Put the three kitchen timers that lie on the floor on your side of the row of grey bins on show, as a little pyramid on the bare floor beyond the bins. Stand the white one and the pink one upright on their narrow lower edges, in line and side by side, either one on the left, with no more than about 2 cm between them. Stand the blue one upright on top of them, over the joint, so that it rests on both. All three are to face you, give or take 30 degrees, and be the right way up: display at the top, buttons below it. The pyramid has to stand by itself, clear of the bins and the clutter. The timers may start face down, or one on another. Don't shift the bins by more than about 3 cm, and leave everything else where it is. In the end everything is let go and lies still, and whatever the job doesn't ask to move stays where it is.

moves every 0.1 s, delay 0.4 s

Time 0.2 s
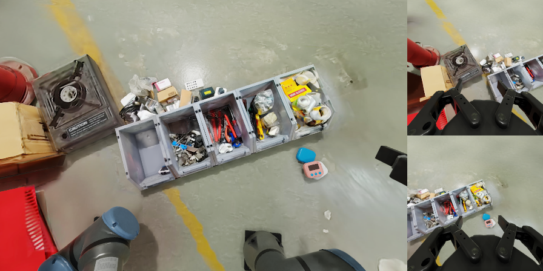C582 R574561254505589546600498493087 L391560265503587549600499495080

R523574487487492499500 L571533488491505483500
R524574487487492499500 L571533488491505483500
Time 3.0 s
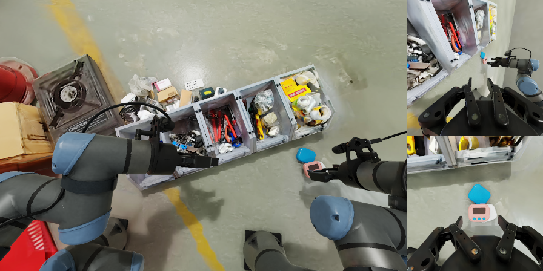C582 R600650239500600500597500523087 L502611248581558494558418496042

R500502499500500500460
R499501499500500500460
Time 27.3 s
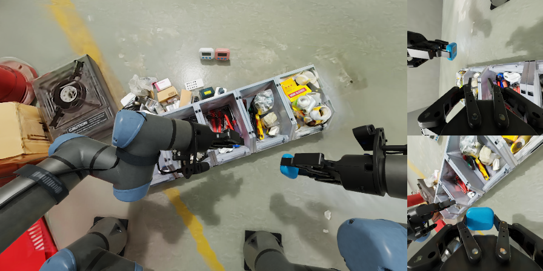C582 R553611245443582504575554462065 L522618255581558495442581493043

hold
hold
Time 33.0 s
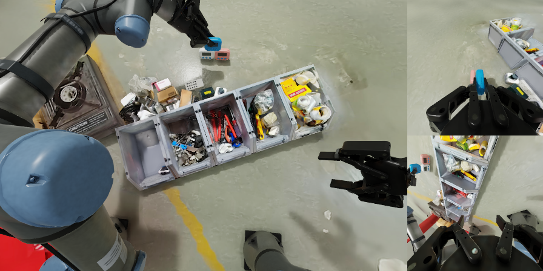C582 R565594244442582504553540425081 L502633359571571496494500400020

hold
L501501502
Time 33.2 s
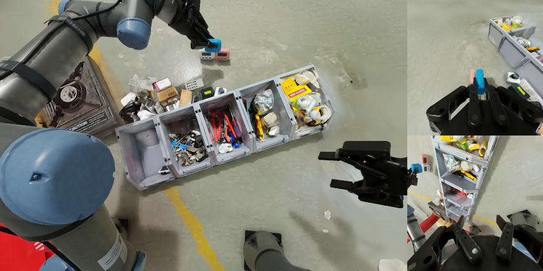C582 R565594244442582504553540425081 L502634359571571496494500400020

L502502504
L504504509
L507506513499499501490
L507506512
L505505509
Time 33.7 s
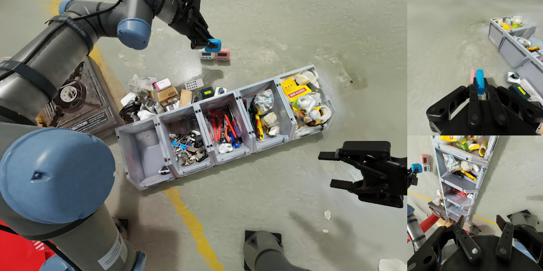C582 R565594244442582504553541425081 L502634360571571496494500400020

L502506504
L501507501
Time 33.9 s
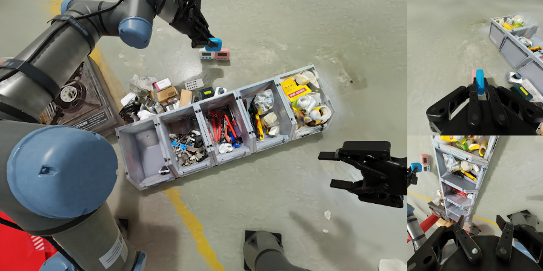C582 R565594244442582504553540425081 L503635362571571496494500400020

L501507499
L500506499
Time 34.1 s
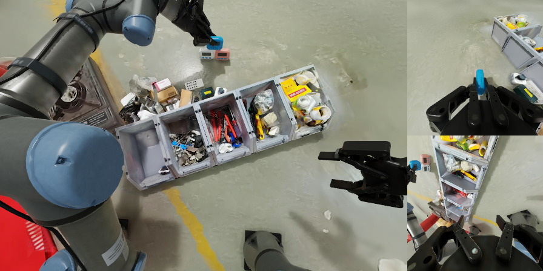C582 R565594244442582504553540425081 L504636364570571496495500400020

L500505500500499500523
L500503499500499500523
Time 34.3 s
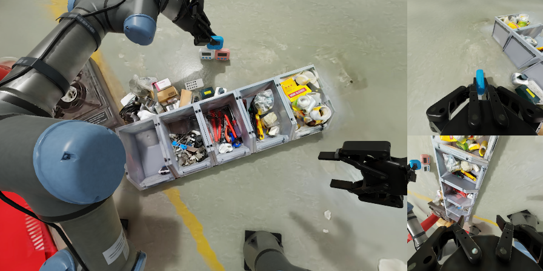C582 R565594244442582504553540425081 L504637365570571496495500400020

L500502499500499500523
L500500499500500500515
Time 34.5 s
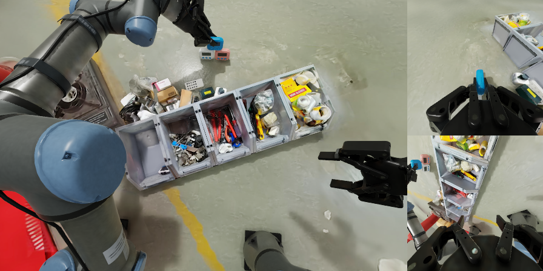C582 R565594244442582504553540425081 L505638365570571496495500400020

L498493500
L495486500
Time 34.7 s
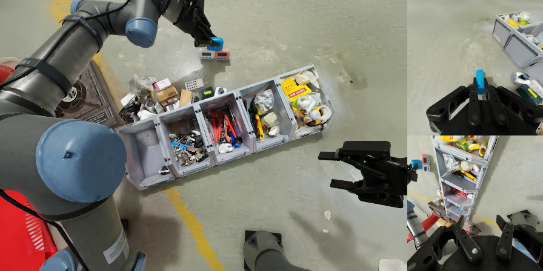C582 R565594244442582504553540425081 L505639365570571497496500400024

L484468502
L474454502
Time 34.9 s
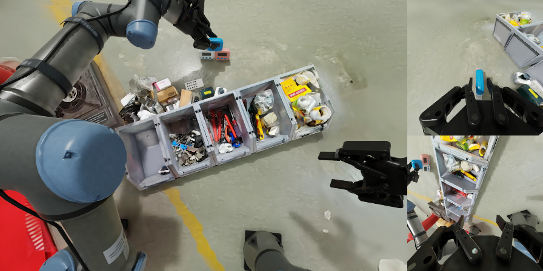C582 R565594244442582504553540425081 L505639365570571497496500400043

L460451504
L451457504
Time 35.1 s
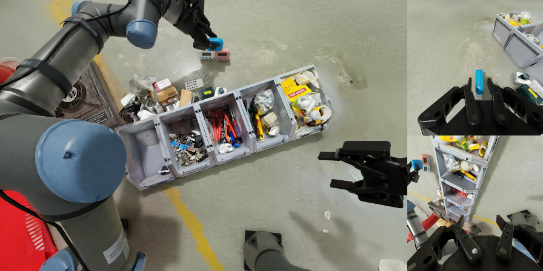C582 R565594244442582504553540425081 L504638364570571497496499400043

L453468504
L461475503
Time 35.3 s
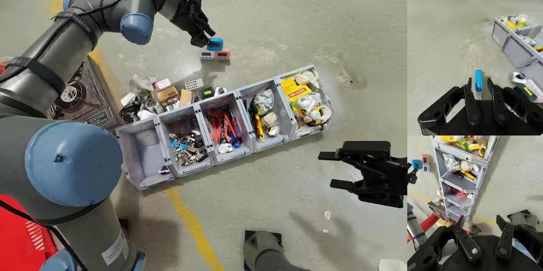C582 R565594244442582504553540425081 L501633365570571497496499400043

L479486501
L490493501
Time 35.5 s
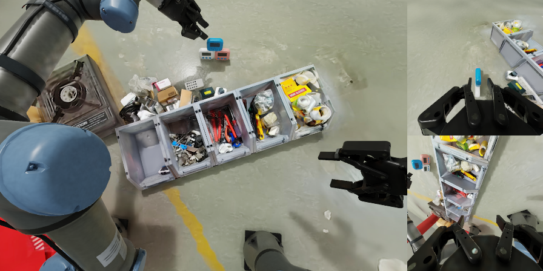C582 R565594244442582504553540425081 L494624365570571497496499400043

L499497500
hold
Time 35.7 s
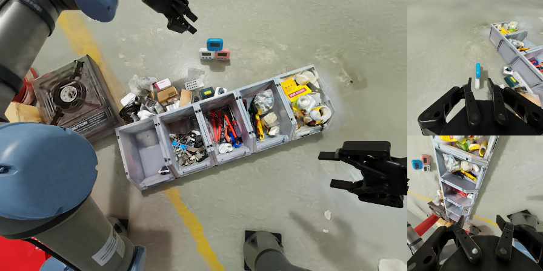C582 R565594244442582504553540425081 L485619366570571497496499400043

hold
hold
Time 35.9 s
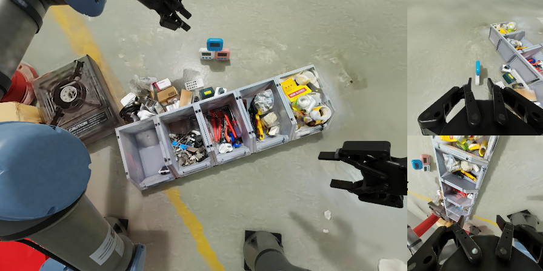C582 R565594244442582504553540425081 L481617366570571497496500400043

hold
hold
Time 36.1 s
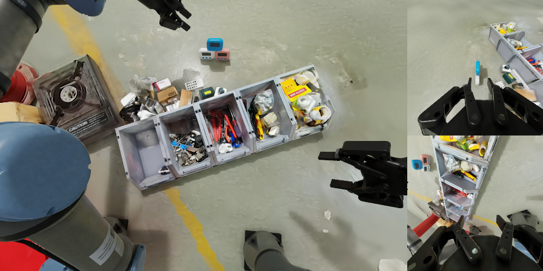C582 R565594244442582504553540425081 L481617366570571497496500400043

hold
hold
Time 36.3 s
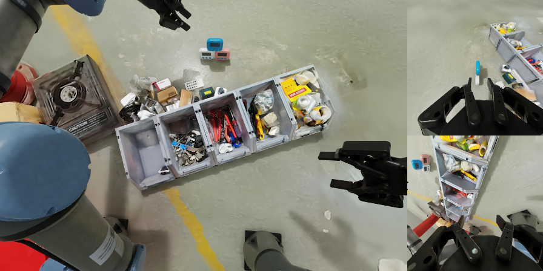C582 R565594244442582504553541425081 L481617366570571497496500400043

hold
hold
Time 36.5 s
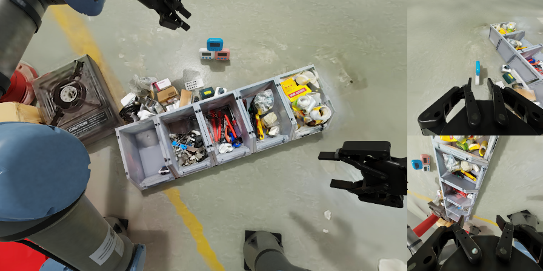C582 R565594244442582504553541425081 L481617366570571497496500400043

hold
hold
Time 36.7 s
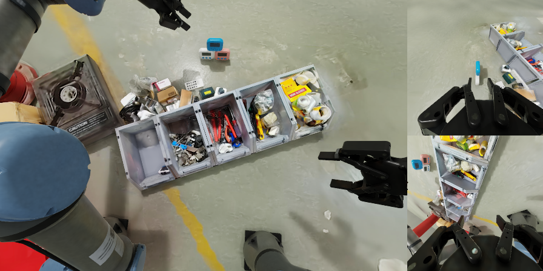C582 R565594244442582504553541425081 L481617366570571497496500400043

hold
hold
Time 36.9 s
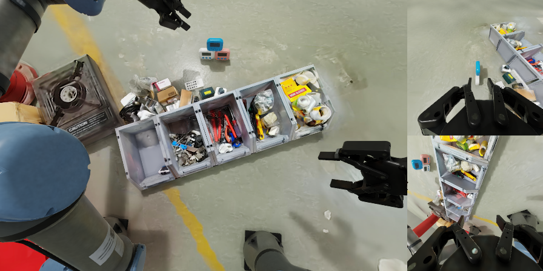C582 R565594244442582504553541425081 L481616366570571497496500400043

hold
hold
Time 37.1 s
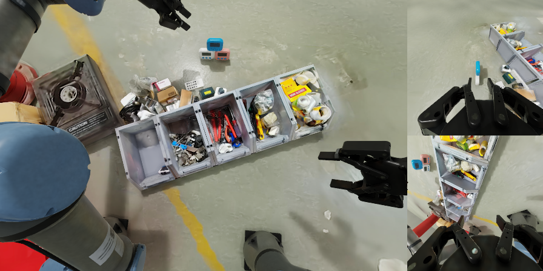C582 R565594244442582504553541425081 L481616366570571497496500400043

done
